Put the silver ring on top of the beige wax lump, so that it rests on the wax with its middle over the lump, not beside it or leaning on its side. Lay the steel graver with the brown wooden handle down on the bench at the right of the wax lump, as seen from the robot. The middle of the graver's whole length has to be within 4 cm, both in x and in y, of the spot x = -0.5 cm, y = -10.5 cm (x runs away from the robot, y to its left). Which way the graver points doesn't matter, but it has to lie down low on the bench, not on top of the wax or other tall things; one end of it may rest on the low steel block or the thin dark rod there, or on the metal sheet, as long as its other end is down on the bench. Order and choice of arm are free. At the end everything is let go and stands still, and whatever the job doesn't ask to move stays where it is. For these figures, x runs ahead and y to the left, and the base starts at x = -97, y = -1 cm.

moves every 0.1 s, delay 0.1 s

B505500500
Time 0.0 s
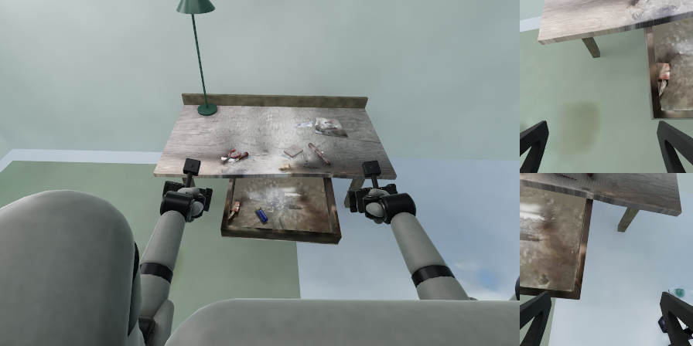C546 R586659384513569571598479502089e575602270 L446658386487568572597523496089e455602270

R498499501 B510500497
R498498501 B515500496
R499499501 B518500495
B520500494
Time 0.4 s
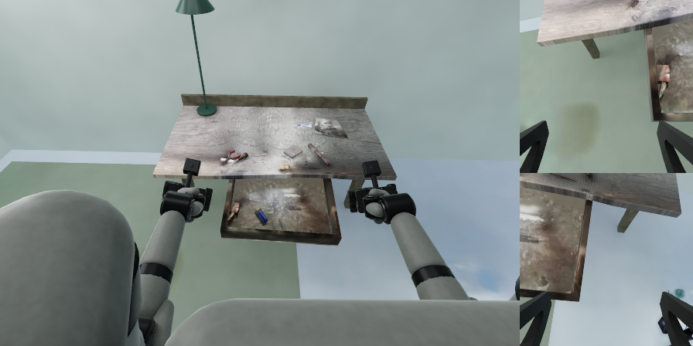C546 R586659384513569571598479502089e575602269 L446658386487568572597523496089e455602270

B520500494
B520500494
B520500495
B519500495
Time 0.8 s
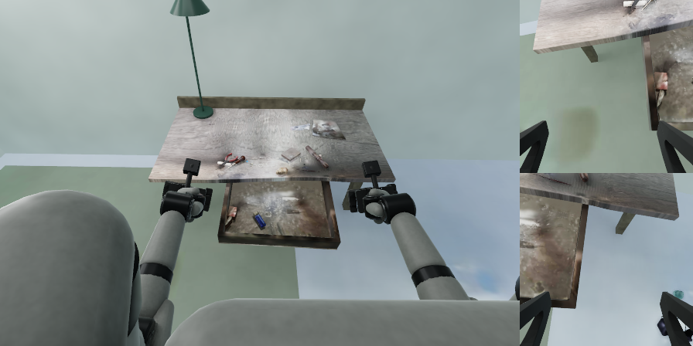C546 R586659384513569571598479502089e575602269 L446658386487568572597523496089e455602270

B519500495
B519500494
B520499494
B520499494
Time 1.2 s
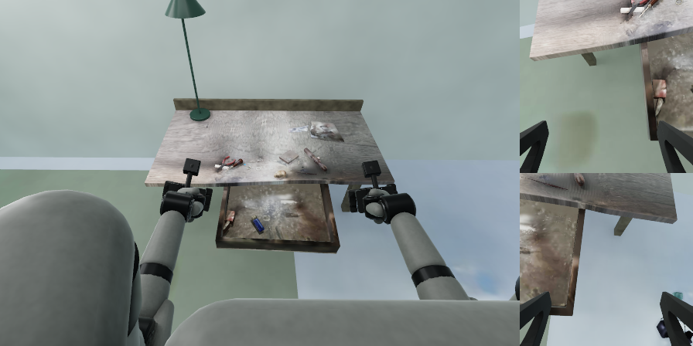C546 R586659384513569571598479502089e575602269 L446658386487568572597523496089e455602270

B520499494
B520499495
B520499495
B520499494
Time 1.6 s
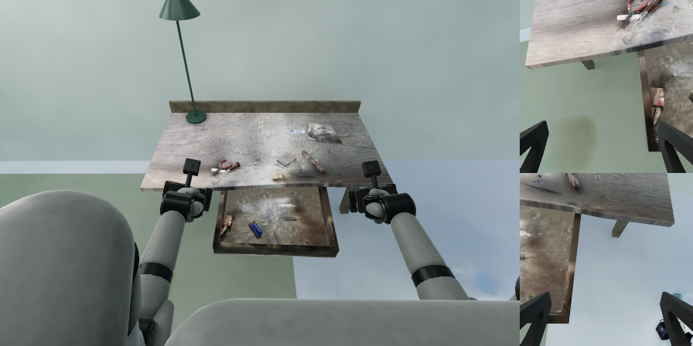C546 R586659384513569571598479502089e575602269 L446658386487568572597523496089e455602270

B520499494
B519500494
B519500495
B519500495
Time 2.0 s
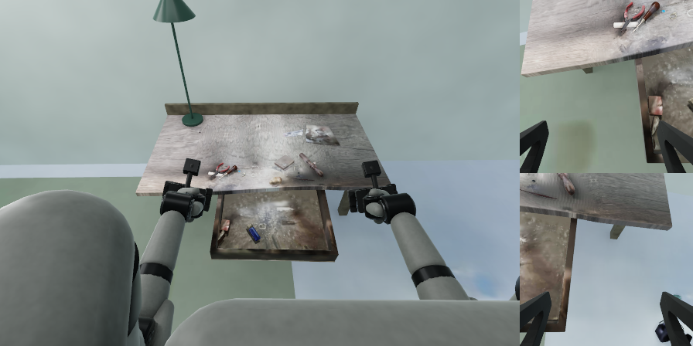C546 R586659384513569571598479502089e575602269 L446658386487568572597523496089e455602270

B520499495
B520499494
B520499494
B520499494
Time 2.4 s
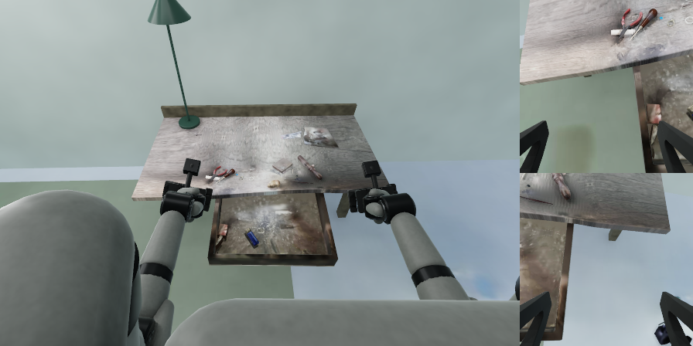C546 R586659384513569571598479502089e575602269 L446658386487568572597523496089e455602270

B520499494
B520499494
B519499495
B519500495
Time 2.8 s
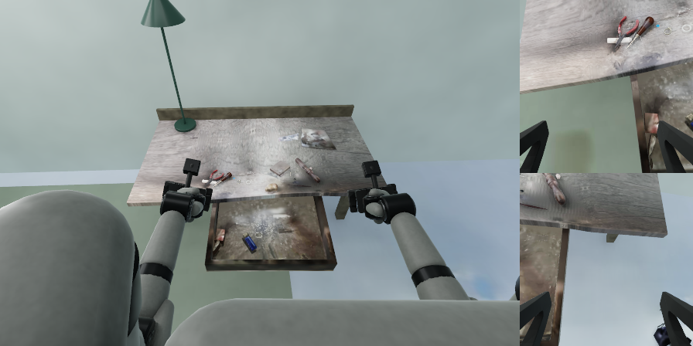C546 R586659384513569571598479502089e575602269 L446658386487568572597523496089e455602270

B519500495
B520500494
B520499494
B520499494
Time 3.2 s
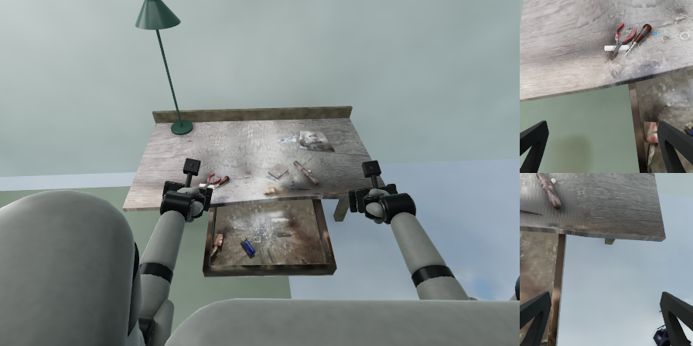C546 R586659384513569571598479502089e575602269 L446658386487568572597523496089e455602270

B520499494
B520499494
B520499494
B520499495
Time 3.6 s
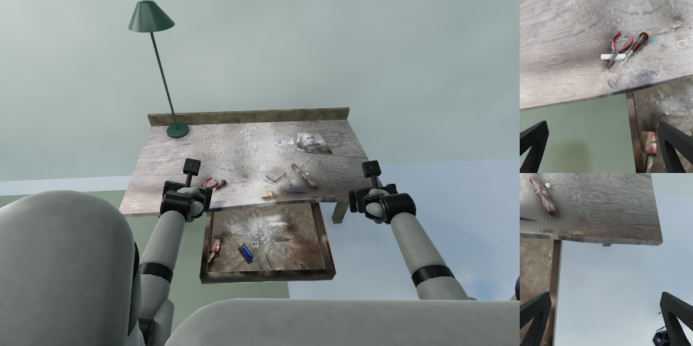C546 R586659384513569571598479502089e575602269 L446658386487568572597523496089e455602270

B519499495
B519500495
B519500494
B520500494
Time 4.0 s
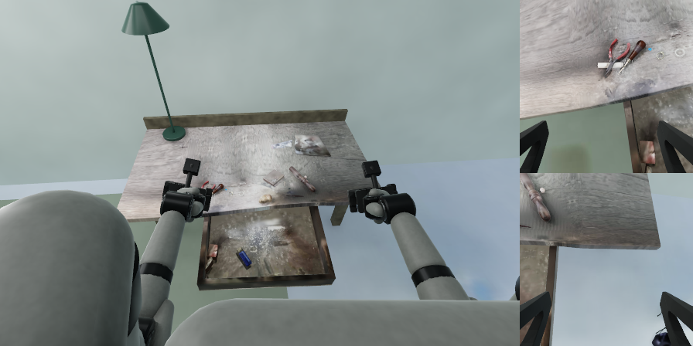C546 R586659384513569571598479502089e575602269 L446658386487568572597523496089e455602270

B520499494
B520499494
B520499495
B520499495
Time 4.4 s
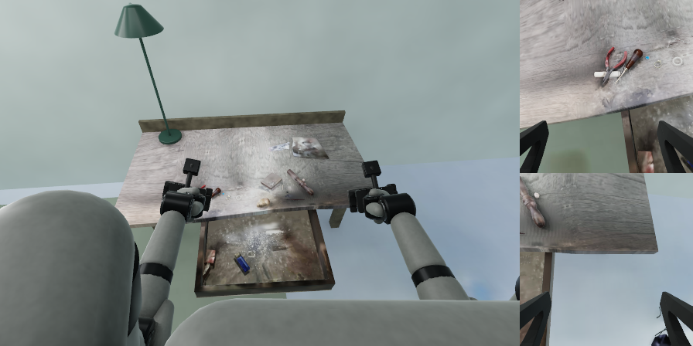C546 R586659384513569571598479502089e575602269 L446658386487568572597523496089e455602270

B520499494
B520499494
B520500494
B519500494
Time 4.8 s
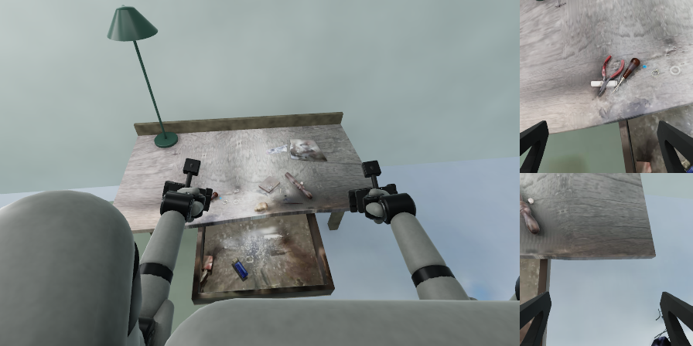C546 R586659384513569571598479502089e575602269 L446658386487568572597523496089e455602270

B519500495
B519499495
B520499495
B520499494
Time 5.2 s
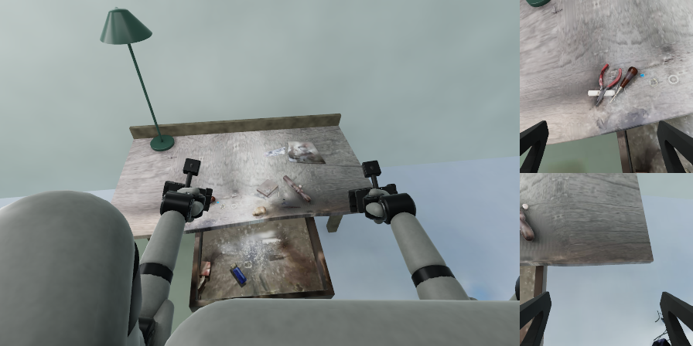C546 R586659384513569571598479502089e575602269 L446658386487568572597523496089e455602270

B520499494
B520500494
B520500494
B520500494
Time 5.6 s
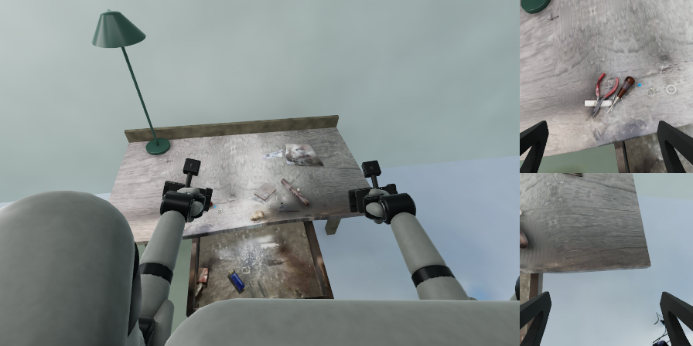C546 R586659384513569571598479502089e575602269 L446658386487568572597523496089e455602270

B520499495
B520499495
B519499495
B519499494
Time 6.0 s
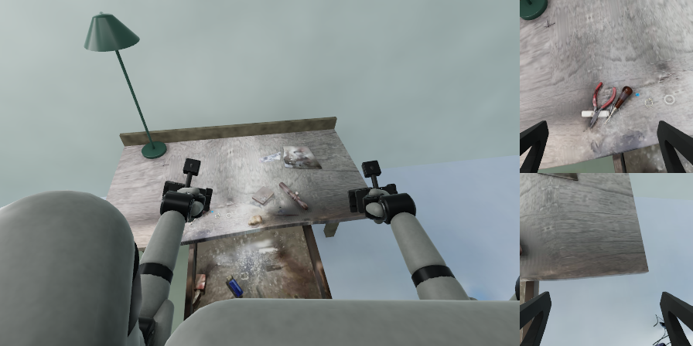C546 R586659384513569571598479502089e575602269 L446658386487568572597523496089e455602270

B519499494
B520500494
B520500494
B520500495
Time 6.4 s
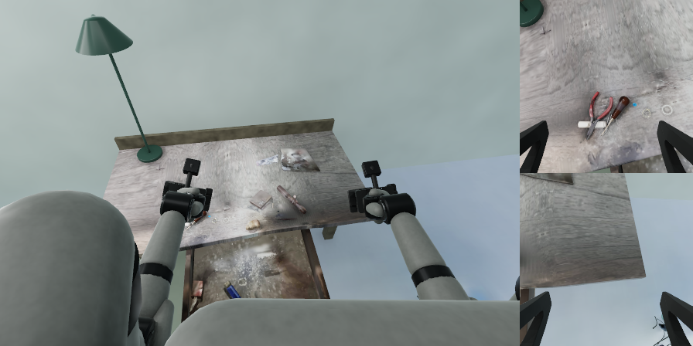C546 R586659384513569571598479502089e575602269 L446658386487568572597523496089e455602270

B520499495
B520499494
B520499494
B520499494
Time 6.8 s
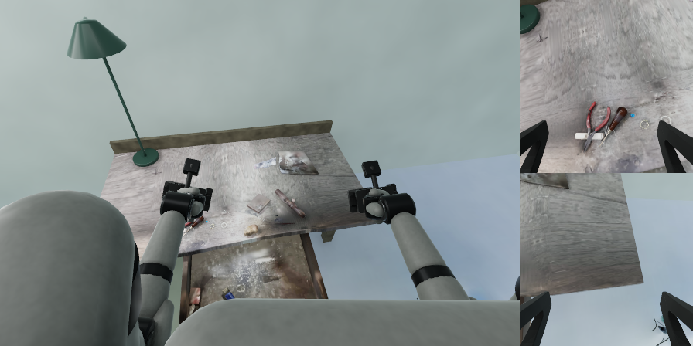C546 R586659384513569571598479502089e575602269 L446658386487568572597523496089e455602270

B520500494
B519500495
B519500495
B519500495
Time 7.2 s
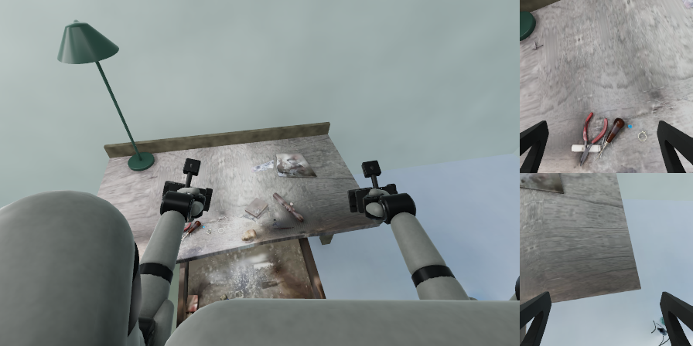C546 R586659384513569571598479502089e575602269 L446658386487568572597523496089e455602270

B520499494
B520499494
B520499494
B520499494
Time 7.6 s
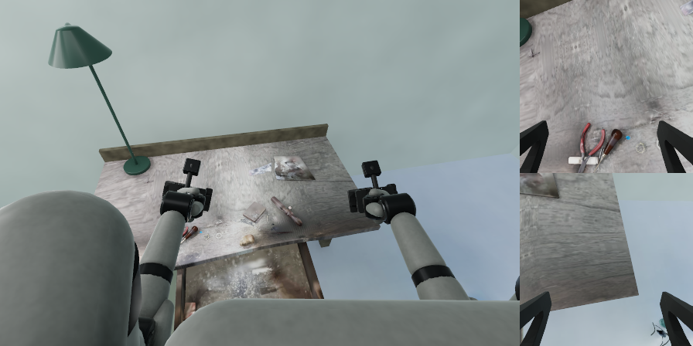C546 R586659384513569571598479502089e575602269 L446658386487568572597523496089e455602270

B520500495
B520500495
B520500494
B520499494
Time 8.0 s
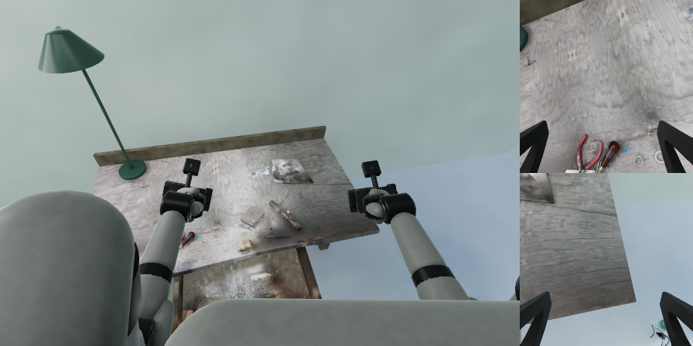C546 R586659384513569571598479502089e575602269 L446658386487568572597523496089e455602270

B520499494
B520499494
B520500495
B519500495
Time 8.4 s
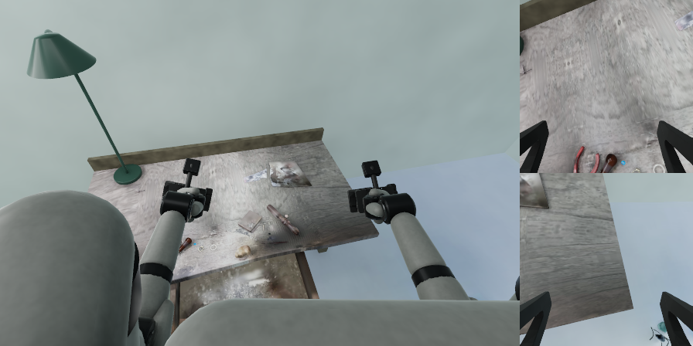C546 R586659384513569571598479502089e575602269 L446658386487568572597523496089e455602270

B519500495
B519499494
B520499494
B520499494
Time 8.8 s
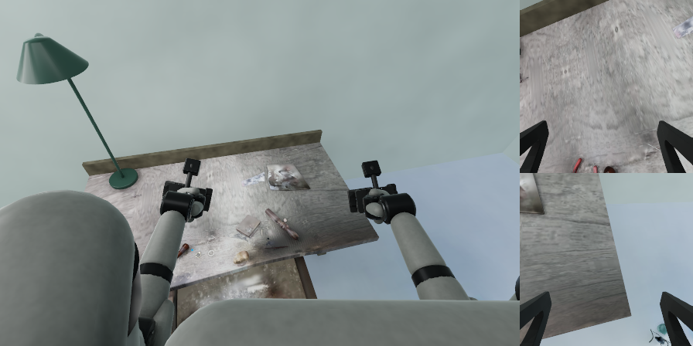C546 R586659384513569571598479502089e575602269 L446658386487568572597523496089e455602270

B520500494
B520500494
B520500495
B520500495
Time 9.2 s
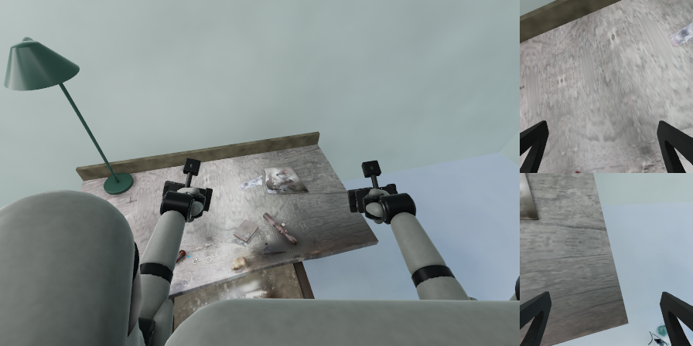C546 R586659384513569571598479502089e575602269 L446658386487568572597523496089e455602270

B520499494
B520499494
B520499494
B520500494
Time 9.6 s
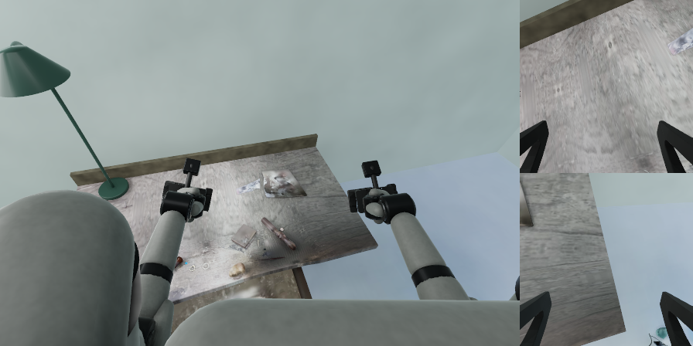C546 R586659384513569571598479502089e575602269 L446658386487568572597523496089e455602270

B519500495
B519500495
B519500495
B520499495
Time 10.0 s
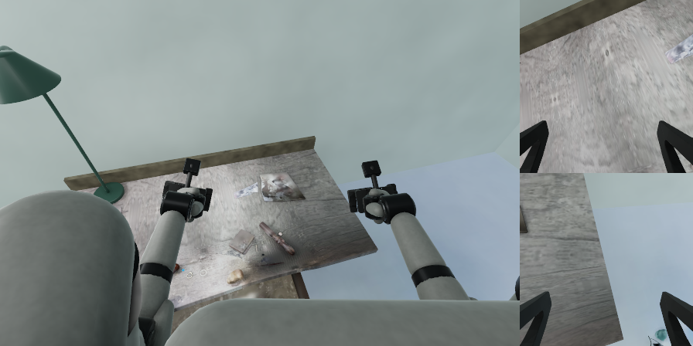C546 R586659384513569571598479502089e575602269 L446658386487568572597523496089e455602270

B520499494
B520499494
B520500494
B520500494
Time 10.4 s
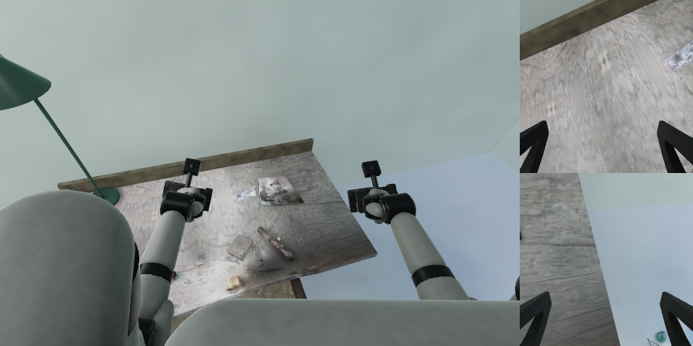C546 R586659384513569571598479502089e575602269 L446658386487568572597523496089e455602270

B520500494
B520500495
B520500495
B520500495
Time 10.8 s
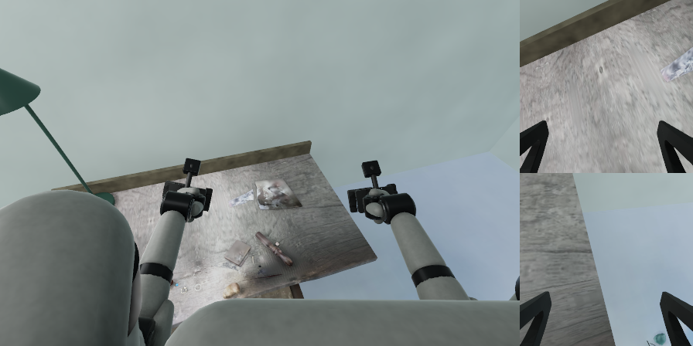C546 R586659384513569571598479502089e575602269 L446658386487568572597523496089e455602270

B520499494
B520499494
B519499494
B519500494
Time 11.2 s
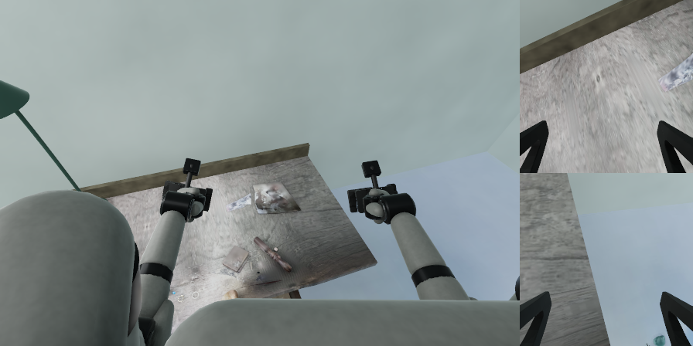C546 R586659384513569571598479502089e575602269 L446658386487568572597523496089e455602270

B519500494
B520500494
B520500495
B520500495
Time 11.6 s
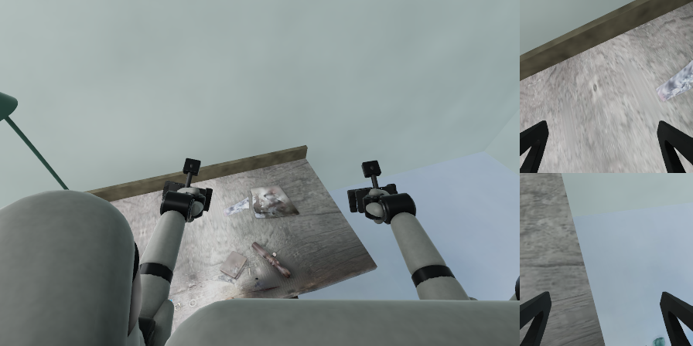C546 R586659384513569571598479502089e575602269 L446658386487568572597523496089e455602270

B520499495
B520499494
B520499494
B520500494
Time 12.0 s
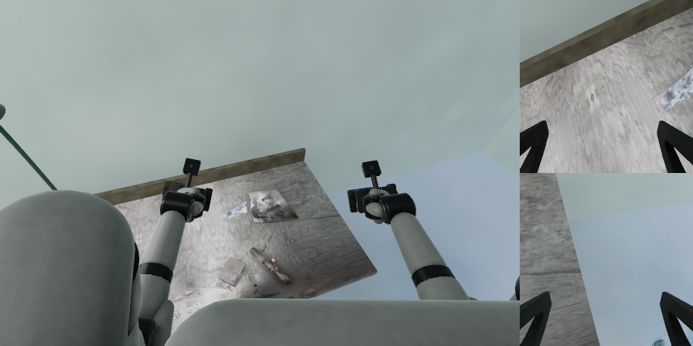C546 R586659384513569571598479502089e575602269 L446658386487568572597523496089e455602270

B520500494
B520500495
B520500495
B520500494
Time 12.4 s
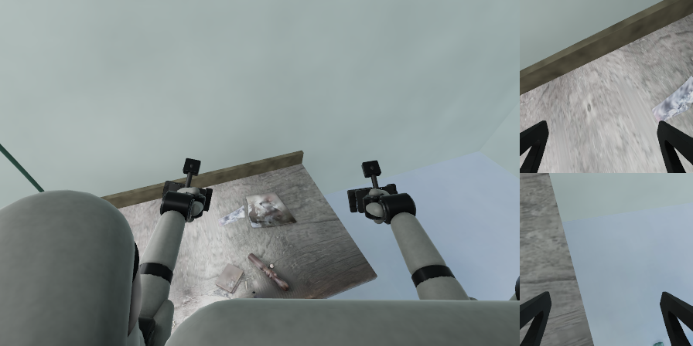C546 R586659384513569571598479502089e575602269 L446658386487568572597523496089e455602270

B520500494
B514500496
B509500498
hold
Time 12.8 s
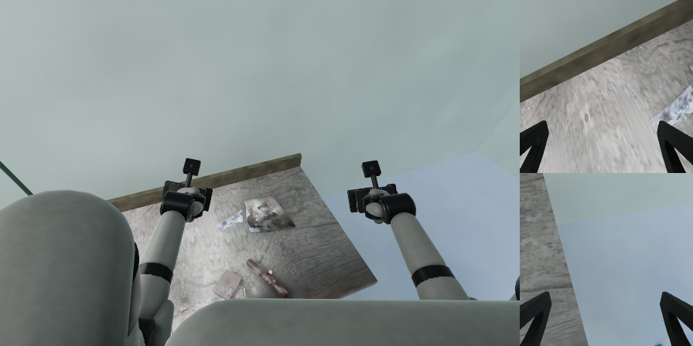C546 R586659384513569571598479502089e575602269 L446658386487568572597523496089e455602270

hold
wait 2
L498504491497501500500
L495508482495502500500
L491514468491504500492
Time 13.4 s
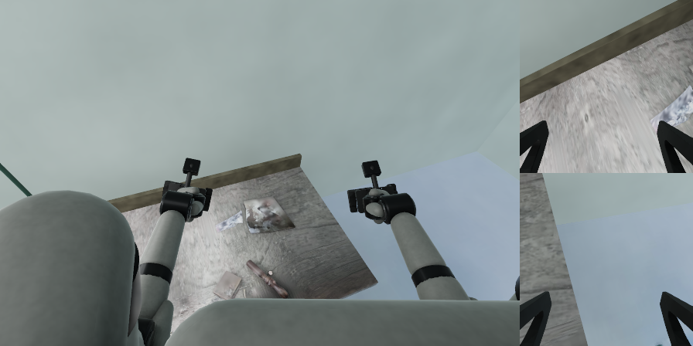C546 R586659384513569571598479502089e575602269 L445658384487569571597523494089e453602268

L488521457487505500492
L485523451486506500489
L484522449486506500494
L483522447485506501490
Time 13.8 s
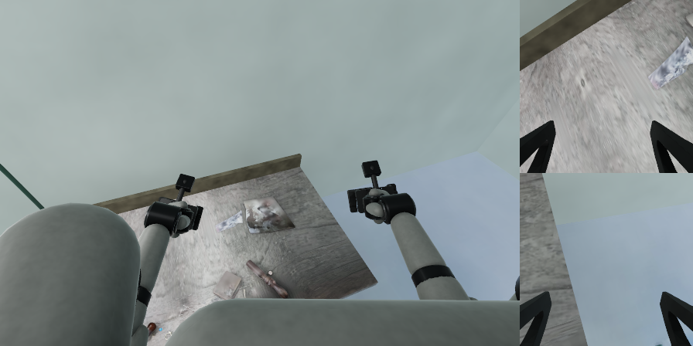C546 R586659384513569571598479502089e575602269 L441666366493581558596521482074e445602259

L484522448485506501493
L485521449486506500489
L484521448486506500493
L484521447485507501490
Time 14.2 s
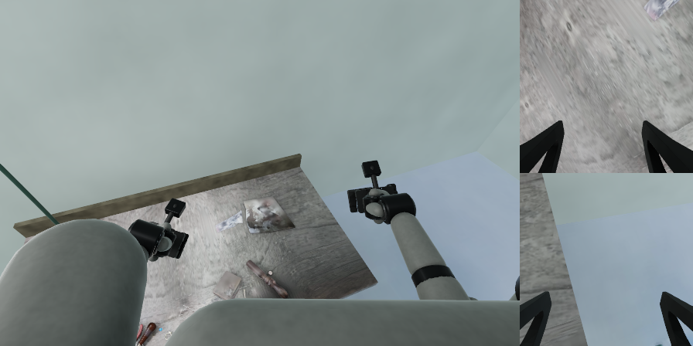C546 R586659384513569571598479502089e575602269 L435674346497591541594517470060e436598250

L485521447485507501494
L485520448485506500490
L486521448485506500493
L484520448485506500490
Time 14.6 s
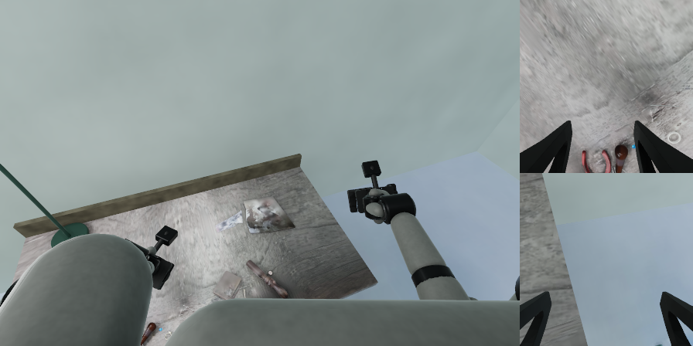C546 R586659384513569571598479502089e575602269 L429682326499597522591510459046e428592244

L485521448485506500493
L487526450486506500491
L489531453488506500495
L492530468492503501500
